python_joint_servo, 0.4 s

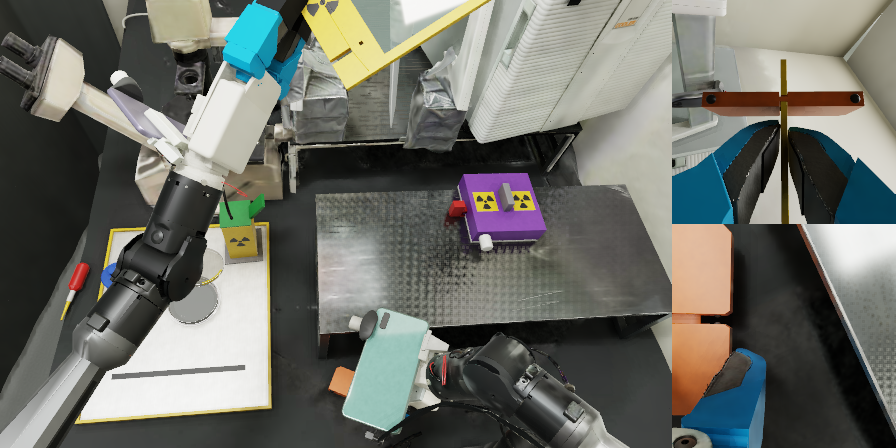R joints 37 51 -35 11 58 107, 129 -136 45, 14 25 -96, 84 -54 -2, 41. L joints -32 86 -82 -4 -27 45, 444 -34 571, 71 -51 48, -32 37 87, 5. Camera -3 10 856, 50 -12 -86, -14 -99 6
right.servo_j([0.640, 0.885, -0.613, 0.199, 1.020, 1.868])
right.gripper.move(0.041)
left.servo_j([-0.555, 1.506, -1.437, -0.077, -0.471, 0.779])
left.gripper.move(0.005)

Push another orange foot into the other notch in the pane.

right.servo_j([0.831, 0.789, -0.773, 0.248, 1.033, 1.945])
right.gripper.move(0.000)
left.gripper.move(0.000)
